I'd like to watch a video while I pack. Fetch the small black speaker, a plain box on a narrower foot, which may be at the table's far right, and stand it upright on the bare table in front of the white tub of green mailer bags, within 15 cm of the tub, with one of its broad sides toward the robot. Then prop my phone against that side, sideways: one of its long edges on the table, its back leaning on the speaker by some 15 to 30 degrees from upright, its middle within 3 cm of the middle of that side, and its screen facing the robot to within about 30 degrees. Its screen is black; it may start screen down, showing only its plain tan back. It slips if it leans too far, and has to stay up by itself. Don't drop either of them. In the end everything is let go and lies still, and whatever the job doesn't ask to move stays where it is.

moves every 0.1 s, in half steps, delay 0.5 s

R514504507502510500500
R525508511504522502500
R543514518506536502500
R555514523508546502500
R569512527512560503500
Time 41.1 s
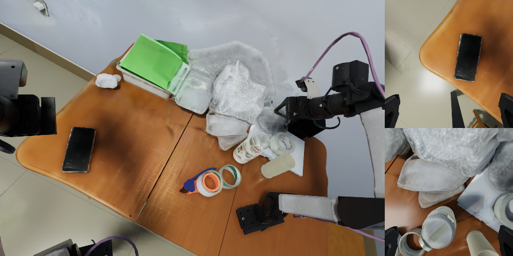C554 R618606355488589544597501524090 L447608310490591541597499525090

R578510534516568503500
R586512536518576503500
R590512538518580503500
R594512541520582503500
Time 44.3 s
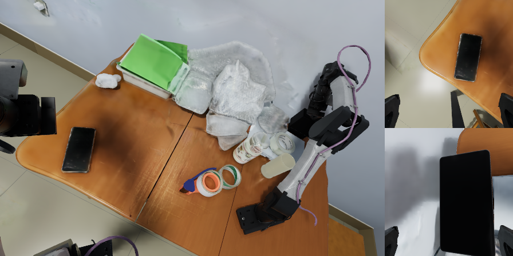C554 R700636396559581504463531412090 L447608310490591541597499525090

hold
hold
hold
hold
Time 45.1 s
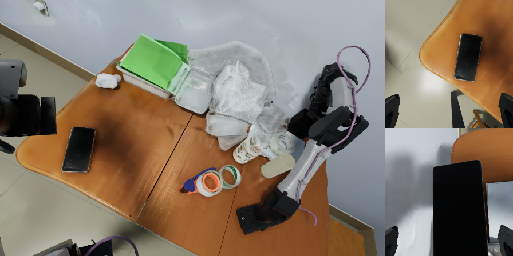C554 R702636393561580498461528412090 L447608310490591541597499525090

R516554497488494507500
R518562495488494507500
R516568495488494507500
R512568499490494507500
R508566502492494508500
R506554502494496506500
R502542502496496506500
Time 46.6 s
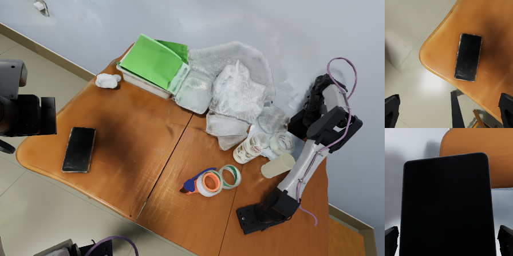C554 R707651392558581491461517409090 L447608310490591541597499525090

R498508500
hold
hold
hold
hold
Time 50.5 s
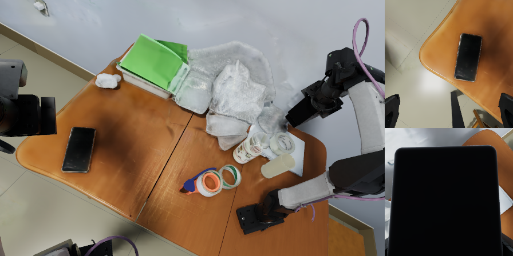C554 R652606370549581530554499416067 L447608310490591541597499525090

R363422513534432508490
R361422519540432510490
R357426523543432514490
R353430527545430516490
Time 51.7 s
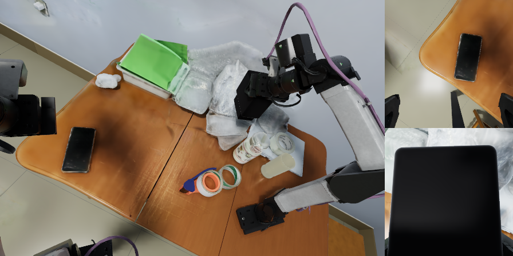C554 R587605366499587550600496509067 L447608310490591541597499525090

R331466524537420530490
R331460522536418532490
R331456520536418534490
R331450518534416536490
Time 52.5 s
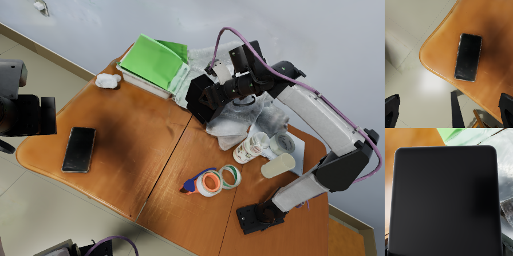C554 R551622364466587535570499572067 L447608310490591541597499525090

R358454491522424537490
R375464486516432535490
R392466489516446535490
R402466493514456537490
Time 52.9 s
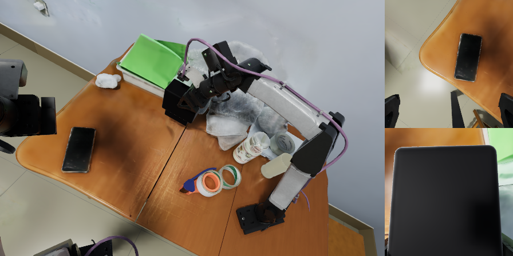C554 R533632365456588519540500592067 L447608310490591541597499525090

R414458500518468541490
R415450510520476545490
R423446510520482543490
R429454509516484541490
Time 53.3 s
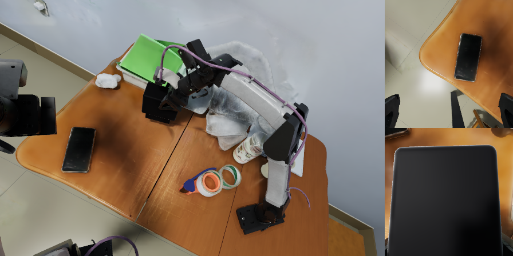C554 R518640365451587504510501599067 L447608310490591541597499525090

R442472501510486533490
R452486496507488526490
R460490492503490520490
R465494488503490516490
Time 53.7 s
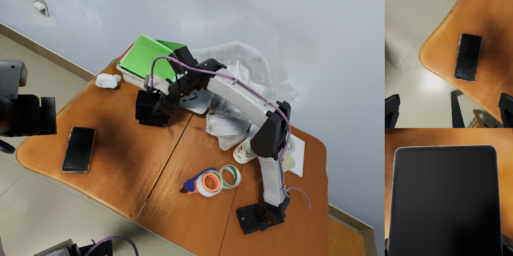C554 R513649365450587500500501600067 L447608310490591541597499525090

R465492488503490516490
R464492490503490516490
R464492490503490516490
R465492488503490516490
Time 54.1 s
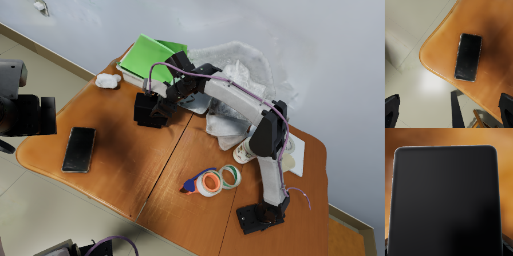C554 R513654366450587499500501600067 L447608310490591541597499525090

R465492488503490516490
R465492488503490516490
R465492488503490516490
R464492490503490516490
R486498495501496514490
R508504500500500510490
R506504498500500510524
R500500496502498506524
R492494494502498506519
R484480499506496510500
R484478499505496512500
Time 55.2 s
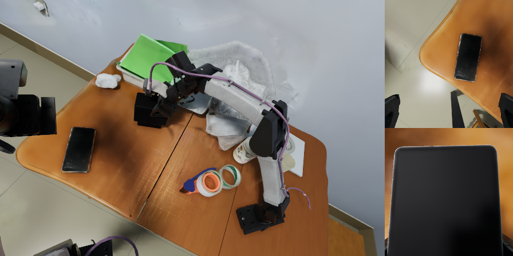C554 R513654366449586499500501600067 L447608310490591541597499525090

R484478497503496512500
R488460497504496510500
R492440498504496510500
R498418498504498510500
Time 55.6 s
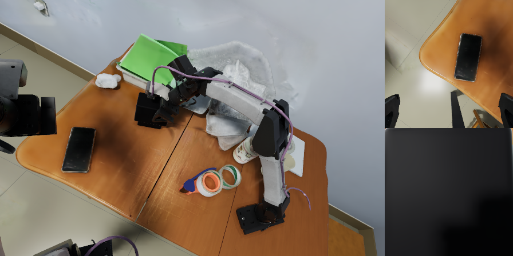C554 R516657366450587498501502600089 L447608310490591541597499525090

R502396498504498510500
R508382490499500516500 L506522508494502500500
R515376481495502518500 L511544517488504497500
R528392467487508523489 L517576529482506497500
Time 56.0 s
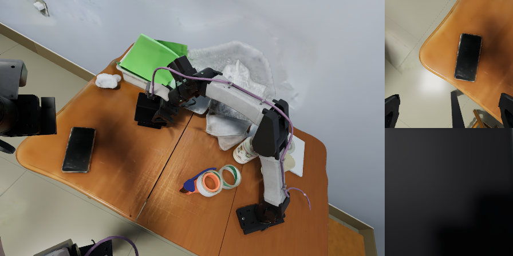C554 R515657366450587499501502600089 L447608310490591541597499525090

R532406462481514529489 L518596537476506495500
R535432446472520537483 L522616545472506497500
R527444443470524547489 L524626551470508497500
R521454439465528556486 L525636555468508496500
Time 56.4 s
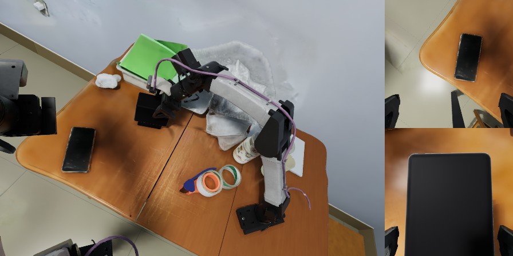C554 R515648365447585499500501600089 L447609311491591541597499524090

R513450443467530564492 L525640557466508496500
R509444446467532570492 L523638553470506499500
R504436452468534573500 L524634547472506499500
R500430460475530569500 L518616535478504499500
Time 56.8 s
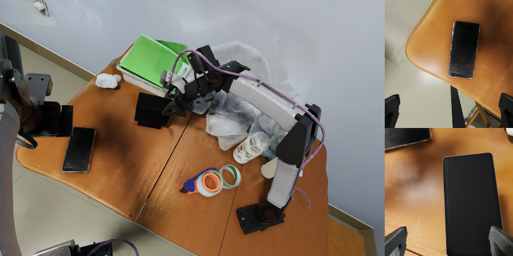C554 R523638358439579495508512599071 L452625316496596528598499518090

R497428470479528565500 L515600529482502499500
R493428478483522557500 L509582518486502499500
R495432480485518551500 L508570508488500501500
R490438492494512540500 L506546500490500502500
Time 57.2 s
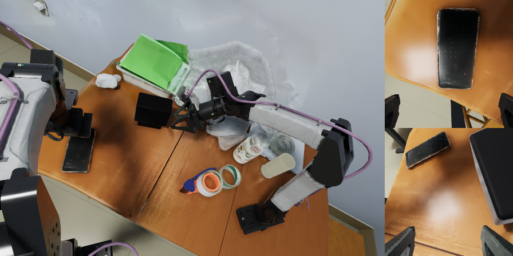C554 R530639345422563493520535592058 L457647325500600510599499511090

R488442497501506530500 L504528492492500502500
R486448503505502520500 L505514488494498500500
R490460502507500514500 L503512484492498500500
R492468498506498510500 L503512482492498500500
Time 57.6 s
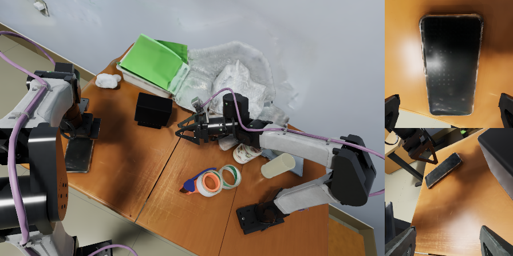C554 R534637338409542499524553581057 L459663331501600502600499509090

R494472498506498510500 L505512482492498500500
R494476498506498508500 L503510484492500500500
R496484498504498506500 L503506488494500500500
R498494498 L502504492
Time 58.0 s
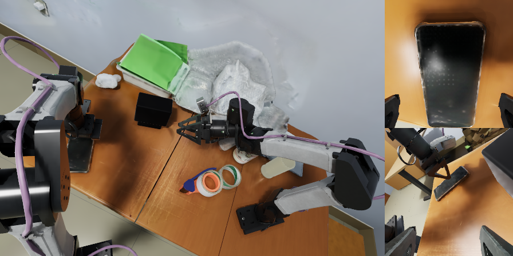C554 R534633338406533503522558578057 L459666333501600502600499508090

L502504492
L502504494
R502504500 L500502496
R502504500
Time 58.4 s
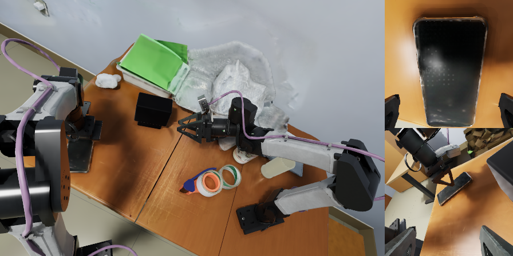C554 R533630338404529503520557580057 L459667331501600500600499509090

R502504500
R500504500
R500504500
R502504500
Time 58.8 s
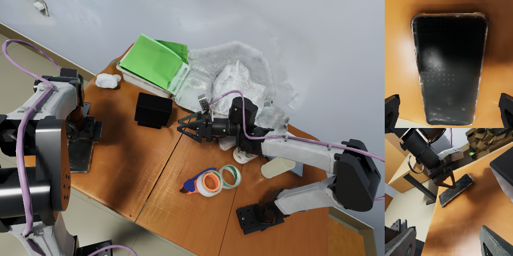C554 R533629337404528503519557580057 L459667331501600499600499509090

R502504500
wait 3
L500504500
L500508502
L500516502
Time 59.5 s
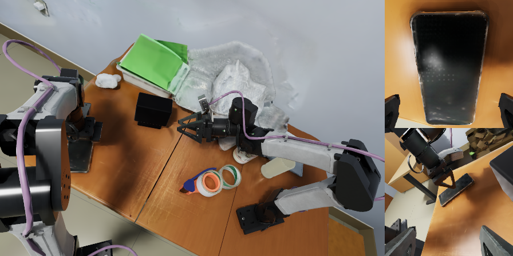C554 R533629337404528502519557580057 L459667330501600499600499509090

L500522506
L498528508
L498530510
L497530512
L497528514
L497526514
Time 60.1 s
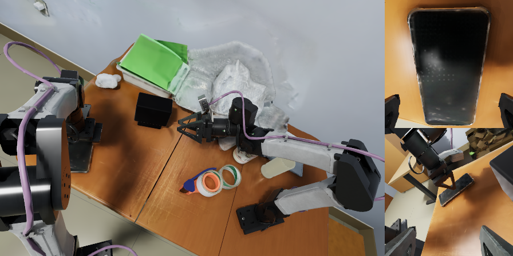C554 R533629337404528502519557580057 L459669330501600497600499509090

L497526514
L497522512
L497518514
L497510514
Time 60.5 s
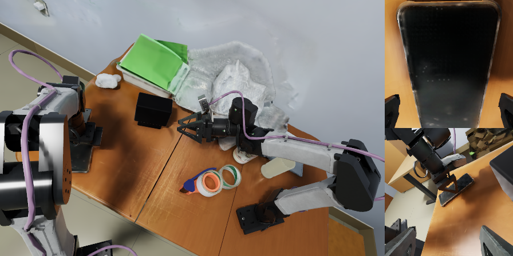C554 R533629337404528502519557580057 L460674329501600496600499509090

L497504514
L498502510
L498500508
L498500506
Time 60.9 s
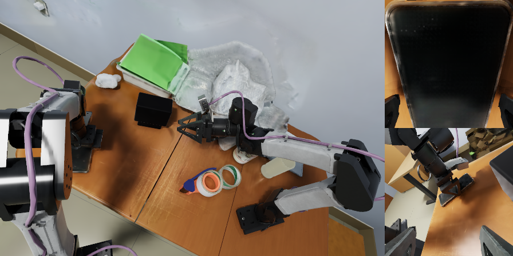C554 R533629337404528502519557580057 L460678329501600496600499509090

L500500504
hold
hold
hold
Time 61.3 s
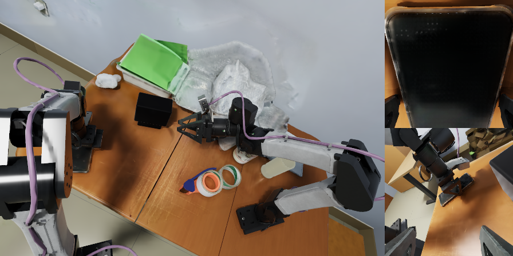C554 R533629337404528502519557580057 L459678330501600498600499509090

hold
L500500500498500500464
L500500500498500500464
L500500500500500500475
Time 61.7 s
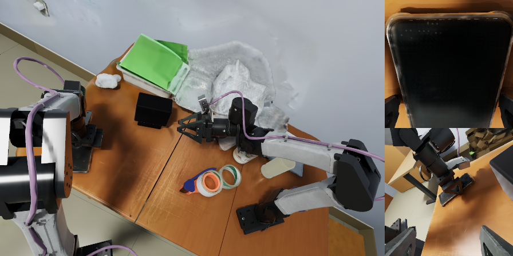C554 R533630337404528502519557580057 L459679331501600499600499509090

L500500500500500500475
L500500500498500500475
L500486500
L500474500
L502456500500498498490
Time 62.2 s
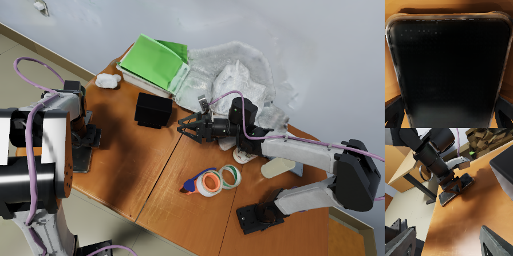C554 R533630337404528502519557580057 L459679331501600499600499509079

L504440504
L511422513510492494490
L519406517518486491490
L533396522527476485490
L547390526533470480490
L562394533541462472490
L572404536546456466490
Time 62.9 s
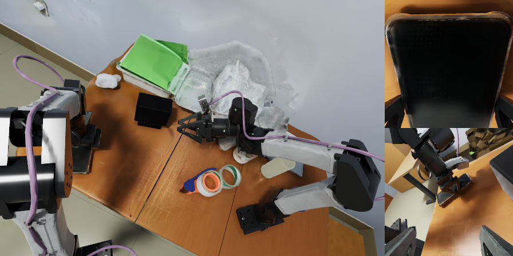C554 R533630337404528502519557580057 L460677329502600495600499509079

L580412534548450462490
L582416536548448458490
L582414546552446459490
L579410554556446457490
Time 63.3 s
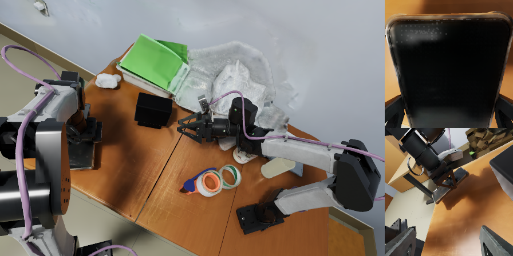C554 R533630337404528502519557580057 L463666331506600503598494519079

L577404558558446457490
L577400560560446457490
R486504501 L575396564562444457490
R472508501 L571392566562444457490
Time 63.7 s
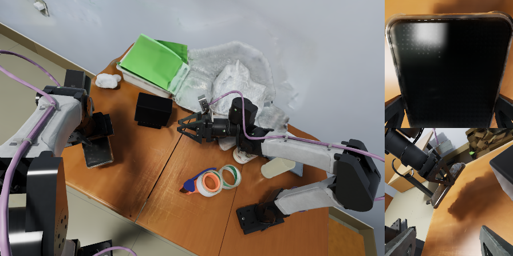C554 R533630337404528502519557580057 L473658332516596522589476538079

R456512502 L559392565560448461490
R444514507 L547392564558450465490
R437506515504504502495 L535396560556456469490
R435500519506504504495 L529398554554460471490
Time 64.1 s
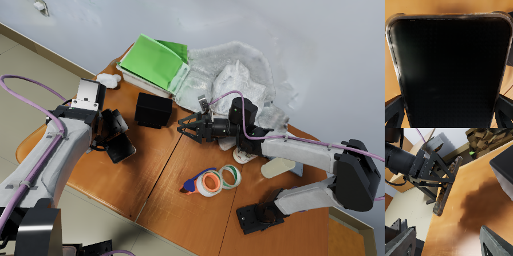C554 R533630337404528502519557580057 L485651334522587543572455553079

R441496519506506504493 L516408545545470478490
R447498519506506504500 L506414540539480484490
R457498518506506504495 L500418536535488488490
R461498516506504504500 L501424530533492490490
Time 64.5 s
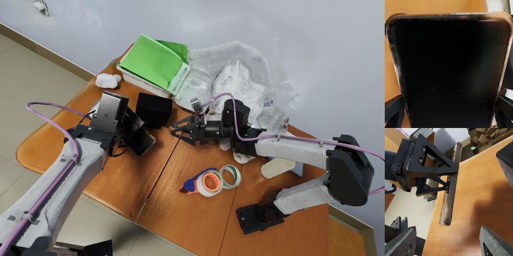C554 R528633335405530500518559579056 L496646338522576561553438558079

R471496515504504504500 L503426528532496492490
R479492513504504504500 L503426528532496492490
R483492513504504504500 L505432526528498493490
R485492513504502504500 L505452520522500495490
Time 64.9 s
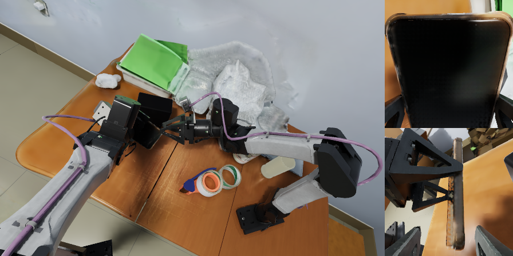C554 R520635336405530500519558579048 L498643340518570569541431559079

R485492511504502504500 L505472516512500497490
R485492511 L504486510508500498490
R488494507 L504492506
R494498506 L502496502
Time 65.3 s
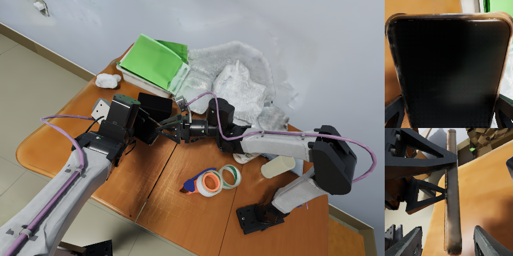C554 R518635336405530501519558579046 L498639342518565574538426556079

R498500502
hold
hold
hold
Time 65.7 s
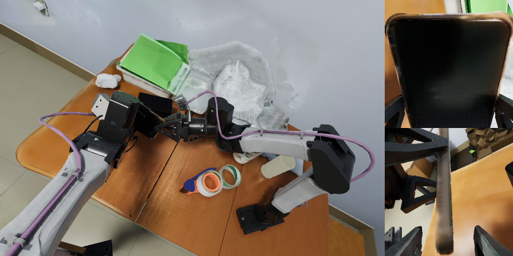C554 R517635337404529502519557580046 L498634344518559579536422550079

R500500500500500500460
R500500500500500500460
R500500500500500500476
R500504502500500498490
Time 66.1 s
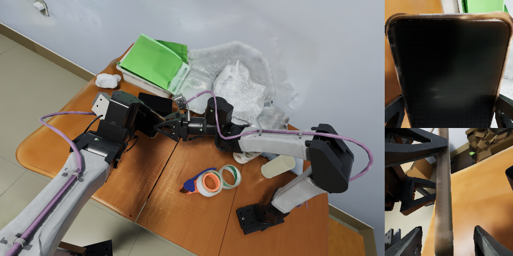C554 R516634338404528503519557580046 L498634344518558579536421549079

R500504502500500498490
R500502502500500498490
L500502500498502500514
L500502500498502500511
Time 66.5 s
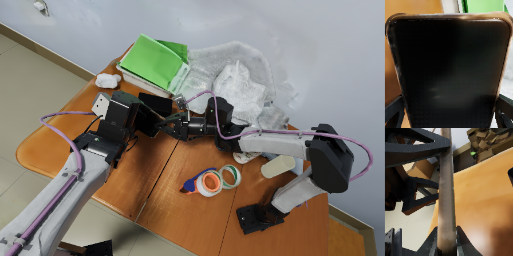C554 R516634337404528502518557580011 L498634344518558579536421549079

L500502500498502500510
R500492500 L500506498
R498480498504498506490 L500508496
R496474500506498510490 L500510496
R496474500506498510490 L497498482
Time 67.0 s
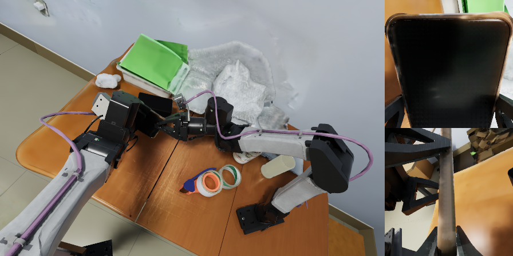C554 R516635338404529502519557580011 L498633344518558580536421549084

R496474500506498508490 L492488466494502502500
R508492500510492502490 L476476451492506508500
R520512503514486495490 L465470442489510513500
R534536504521476485490 L443472435483516525500
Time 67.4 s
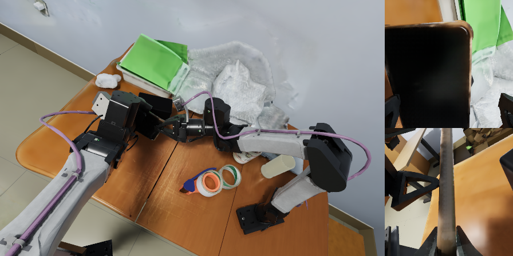C554 R516638338406533502522558578011 L498633345518557580536420548089

R548558508525472477490 L431472429476522535500
R556578511526466469490 L416474422468530544500
R560594507526462465490 L406480417461540554500
R558604505522462465490 L398490413455546560500
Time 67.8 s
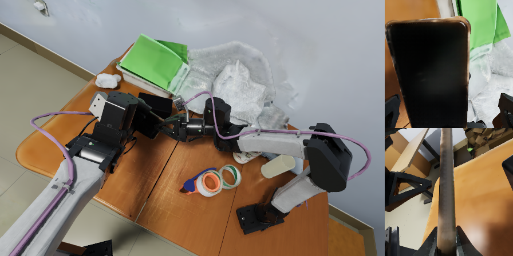C554 R516637338405531502520557580011 L497628340519557580538420547089

R556606503518464465490 L398498409449552564500
R548594500509468470490 L402506409445556563500
R538576502505472478490 L404508411443558563500
R528558501497480486490 L416508416447554555500
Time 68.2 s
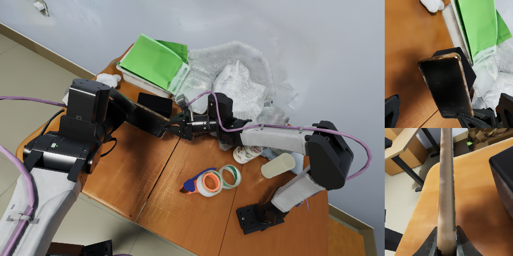C554 R522641342408538497515543589011 L484618333515563577553430548089

R522546499492484492490 L426506422452552550500
R516538497488488493490 L439508433458544542500
R514532495486490495490 L443508441462536536500
R513526487486492495490 L466514456469526522500
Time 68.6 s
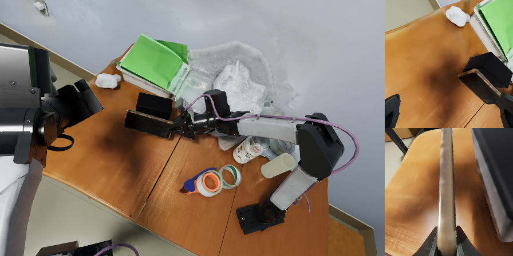C554 R528653347415552492509529595011 L464610324503577564579459546089

R513522481484492495490 L483518469475516513500
R513520475484492495490 L497520480482510503500
R511520475482492495490 L499518486486504499500
R513520475482494497490 L496516490488500499500
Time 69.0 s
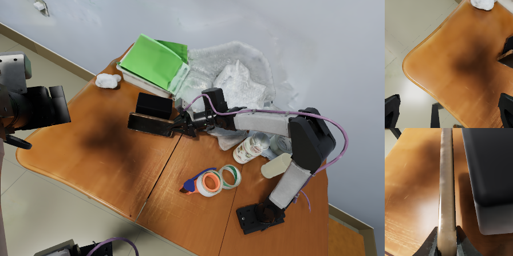C554 R530658351417555491506525597011 L450606315493586551594488532089

R511520475482494497490 L496516492490498498500
R511520479484496495490 L496512492492498498500
R511516483488496495490 L498508494494498498500
R509510488492498498490 L498504496
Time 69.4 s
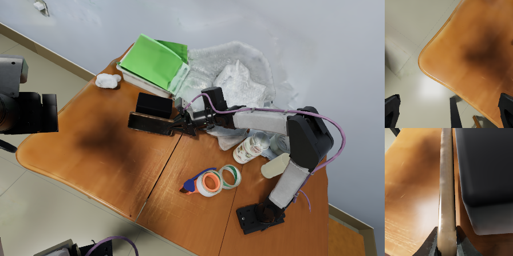C554 R530658352417555491505523597011 L447606312490588546597498524089

R504504494
hold
hold
hold
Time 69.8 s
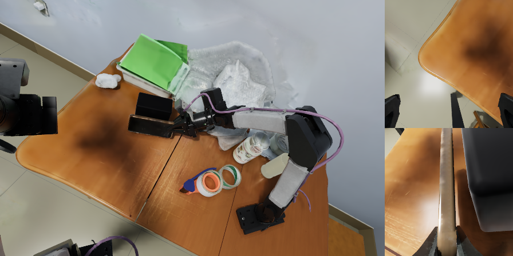C554 R531660350418555486503528596011 L447608311491590542597499524089

R500506502
R500510506
R502514510
R499514516
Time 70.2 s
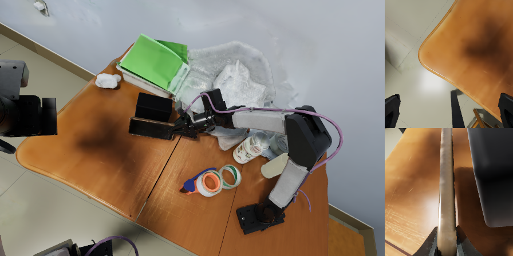C554 R531661349418555484503531595011 L447609310491591541597499524089

R497508518
R495504518
R491500520506500504490
R491498518506500504490
R491502516506500502490
R493506514506500502490
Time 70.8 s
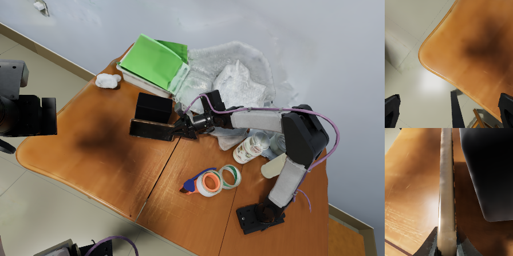C554 R532664350419556483504533594011 L447608310491591541597499524089

R495508514506500502490
R495512512
R497516512
R498516510
